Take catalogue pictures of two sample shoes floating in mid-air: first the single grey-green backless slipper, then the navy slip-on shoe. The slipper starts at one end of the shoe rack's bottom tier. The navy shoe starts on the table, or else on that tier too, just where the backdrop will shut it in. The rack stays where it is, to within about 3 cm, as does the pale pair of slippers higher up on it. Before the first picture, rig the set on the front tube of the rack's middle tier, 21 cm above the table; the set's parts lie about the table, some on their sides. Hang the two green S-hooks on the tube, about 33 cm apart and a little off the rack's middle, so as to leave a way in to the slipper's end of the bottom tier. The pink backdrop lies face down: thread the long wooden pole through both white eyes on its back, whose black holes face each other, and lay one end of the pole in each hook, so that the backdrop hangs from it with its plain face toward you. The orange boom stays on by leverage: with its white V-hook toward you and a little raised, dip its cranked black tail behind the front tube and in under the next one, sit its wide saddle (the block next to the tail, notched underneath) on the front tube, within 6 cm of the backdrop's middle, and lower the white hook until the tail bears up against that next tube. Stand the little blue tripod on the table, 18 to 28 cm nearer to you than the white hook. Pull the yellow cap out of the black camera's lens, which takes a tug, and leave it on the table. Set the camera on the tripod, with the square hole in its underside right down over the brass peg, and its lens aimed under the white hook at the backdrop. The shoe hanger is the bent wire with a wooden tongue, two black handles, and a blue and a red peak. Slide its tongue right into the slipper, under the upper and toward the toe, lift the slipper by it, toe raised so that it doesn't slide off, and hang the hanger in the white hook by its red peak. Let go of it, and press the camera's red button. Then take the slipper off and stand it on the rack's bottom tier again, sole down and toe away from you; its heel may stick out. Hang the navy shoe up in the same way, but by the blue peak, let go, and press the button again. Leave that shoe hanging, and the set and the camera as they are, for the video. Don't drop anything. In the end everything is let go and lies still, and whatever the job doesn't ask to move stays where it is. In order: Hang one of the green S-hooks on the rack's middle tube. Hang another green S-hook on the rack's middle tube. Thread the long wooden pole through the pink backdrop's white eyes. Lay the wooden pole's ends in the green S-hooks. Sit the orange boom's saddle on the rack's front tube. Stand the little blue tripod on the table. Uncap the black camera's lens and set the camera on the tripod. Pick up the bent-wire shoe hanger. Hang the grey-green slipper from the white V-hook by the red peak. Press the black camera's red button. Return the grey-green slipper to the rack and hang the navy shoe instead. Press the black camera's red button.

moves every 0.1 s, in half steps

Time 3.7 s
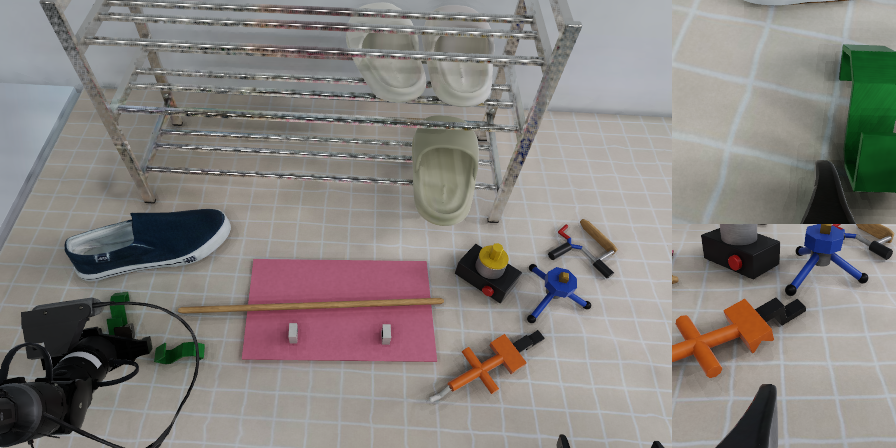C554 R579662285511541591599494491100 L412688334491571570599499514041

L499510512
L499510512
L501510512
L501508510
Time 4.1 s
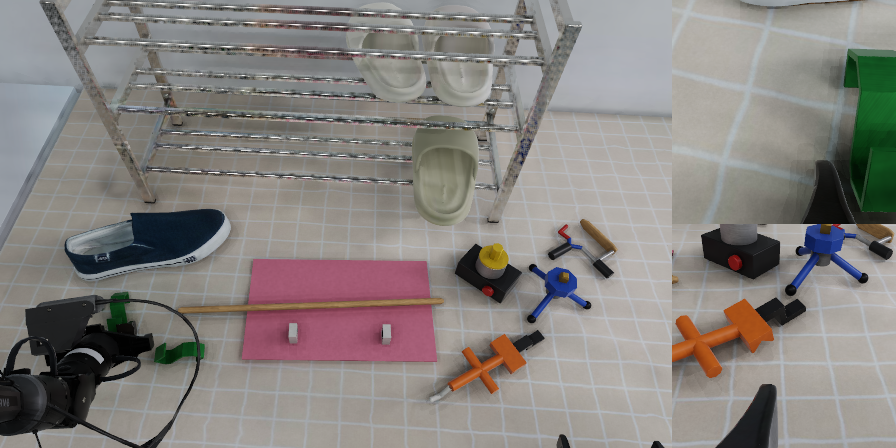C554 R579662285511541591599494491100 L412690335491571570599499514041

L501504506
hold
hold
hold
hold
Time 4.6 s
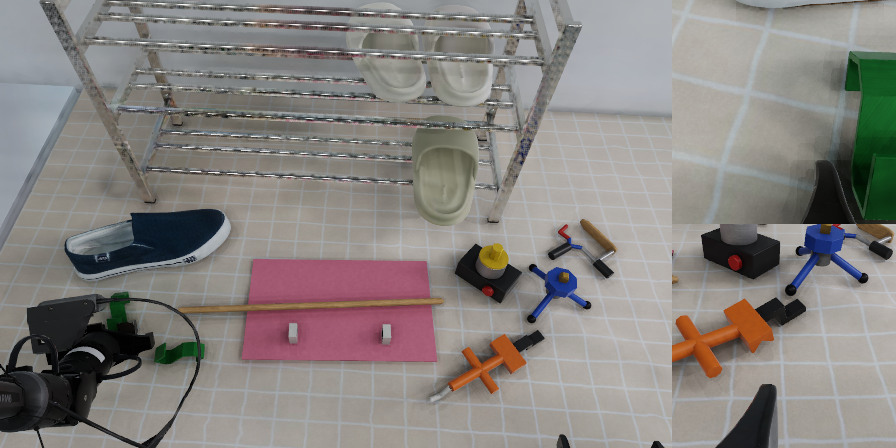C554 R579662285511541591599494491100 L412690336491571570599499514041

L502500500498502500460
L502500500498502500460
L502500500498502500475
L502502498498500500480
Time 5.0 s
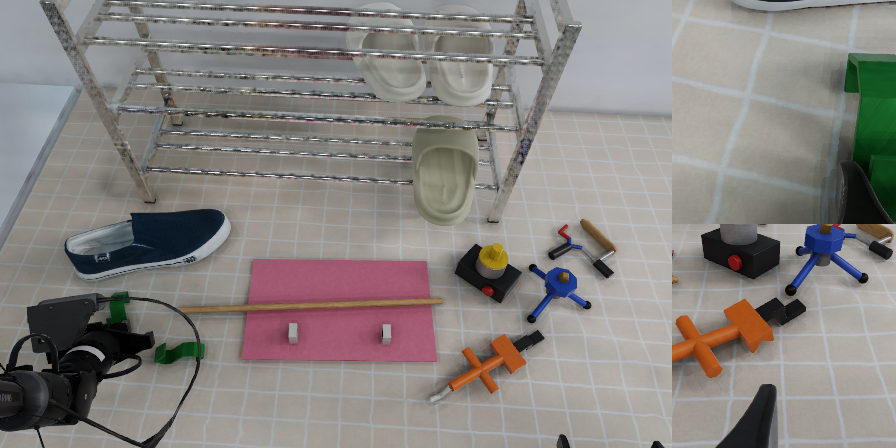C554 R579662285511541591599494491100 L412690336491571570599499514021

L502500498498500500480
L502500498498500500480
hold
hold
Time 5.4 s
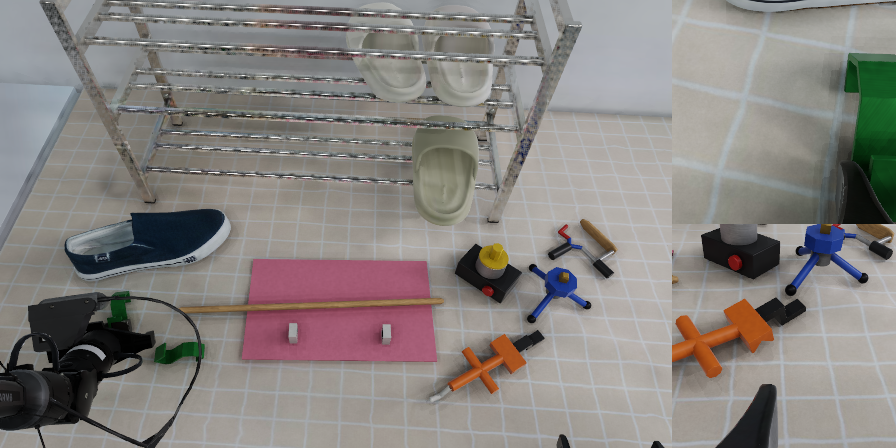C554 R579662285511541591599494491100 L412690337491571570599500513021

hold
hold
hold
R506446519509496487460 L500492498
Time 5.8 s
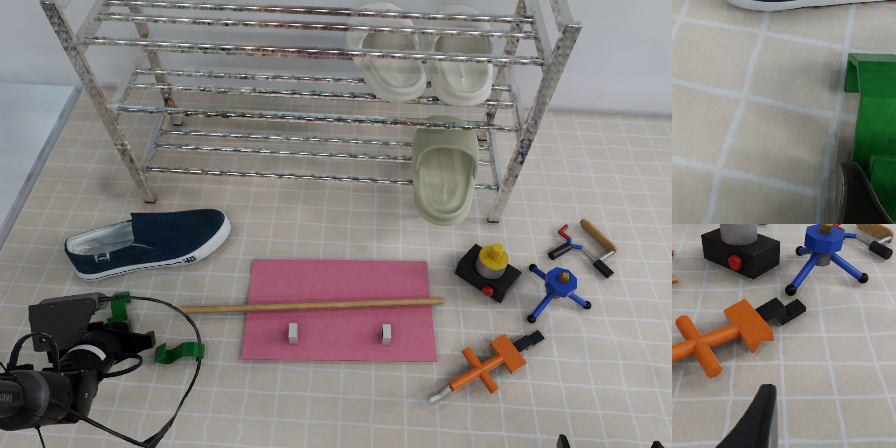C554 R579662285511541591599494491100 L412690336491571570599500513021

R510390539517494472460 L500482498
R510396537518494476460 L496456500500494496490
R506430523514496482474 L495434507501490494490
R501426534512494479487 L499420512500472480490
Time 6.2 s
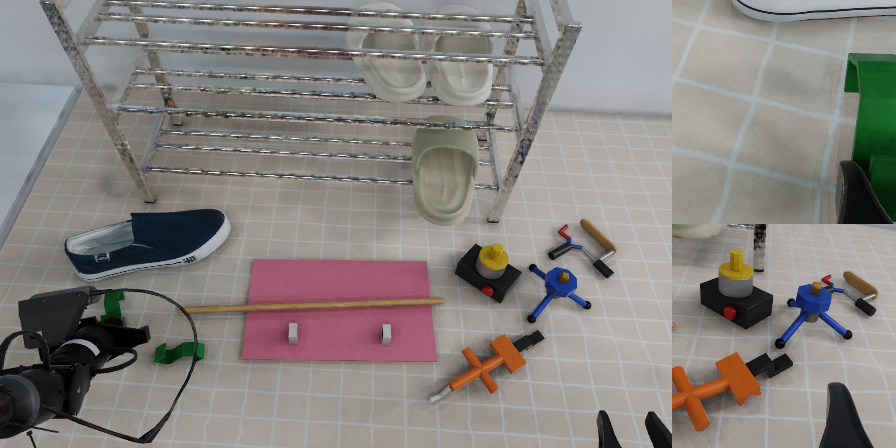C554 R580650290512534593599485493043 L412684336489573568598498518021

R500394554515488468500 L503418512497458466490
R492356577524482459500 L531420505491452449490
R483344588530480457500 L556420498489452435490
R470354598530476457500 L599416500488464423490
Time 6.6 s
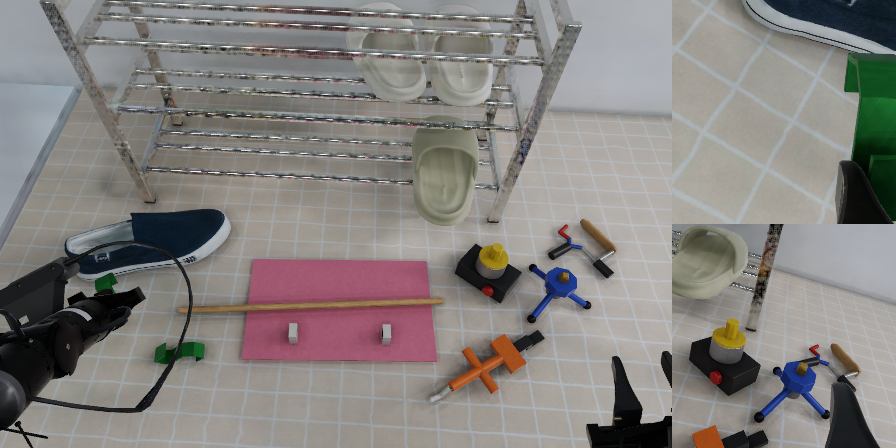C554 R580632299509524597595470499041 L415673336491578562589478540021

R458364603528474457500 L627414507487476417490
R443378608528470459500 L645414517490490419490
R433386611528466459500 L650416527490496421490
R417402613528462461500 L651416539494504424490
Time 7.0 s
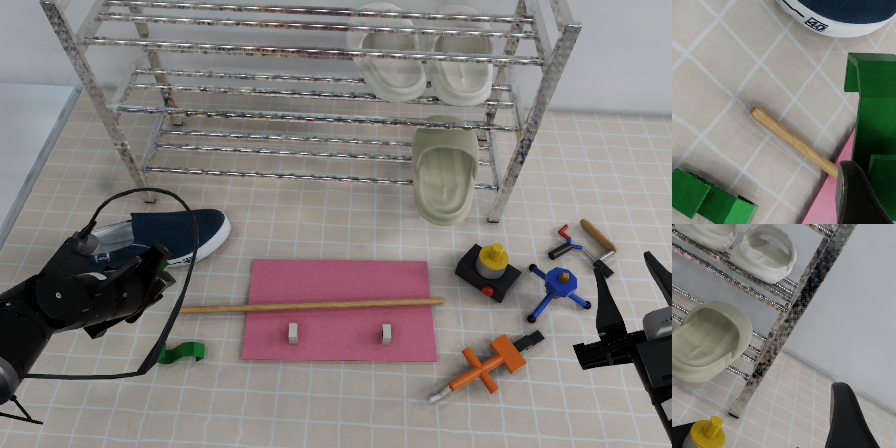C554 R570611319494508600584447509041 L441657339527579556565443550021

R405414614526458463500 L648420549494508426490
R389434612525452465500 L644420552495512428490
R378450607525450465500 L640414552497514430490
R370476600523446467500 L631406547499516434490
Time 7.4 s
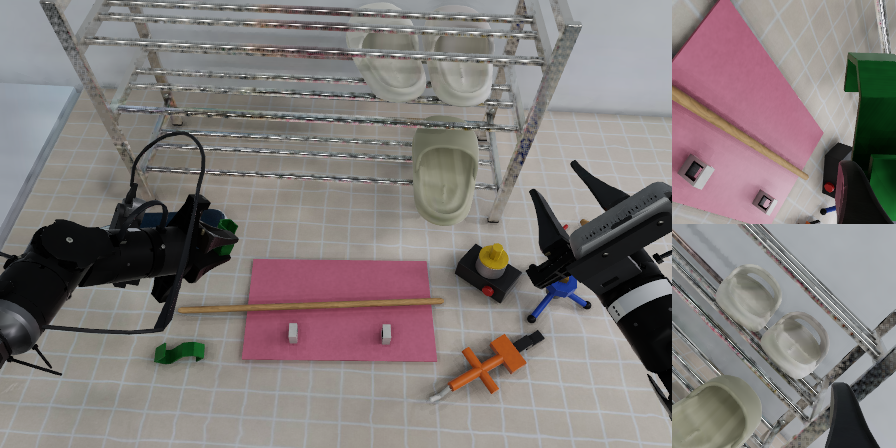C554 R554602339470500595568430521041 L465643346559563551540423549021

R363490593521444470500 L625400543501516436490
R358514581519442472500 L602410536502514443490
R355532571515440474500 L583418528503512451490
R357552555514438476500 L556442520502510466490
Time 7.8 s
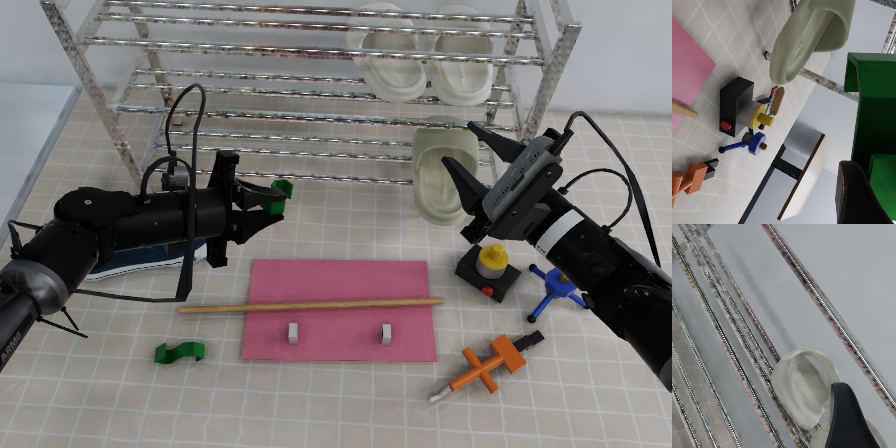C554 R531606354441499581547418533041 L482629352579541546518413546021

R360568543512438477500 L538460516502506478490
R370582525510438479500 L519480512503502488490
R379590512506440481500 L507492509
R402584502505450485500 L503498508
